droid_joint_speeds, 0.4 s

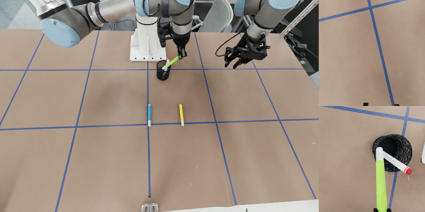R joints 20 -24 88 -102 113 162, 292 174 211, -14 18 -97, -99 -12 12, 15. L joints -49 -88 -131 -87 -122 -39, 365 427 217, 0 0 -100, -24 -97 0, 41. Camera 802 9 703, -41 7 -91, 6 100 5

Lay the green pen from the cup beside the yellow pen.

[0.00, 0.00, 0.00, 0.00, -0.01, 0.01, 0.99, 0.00, 0.00, 0.00, 0.00, 0.00, 0.00, 0.54]
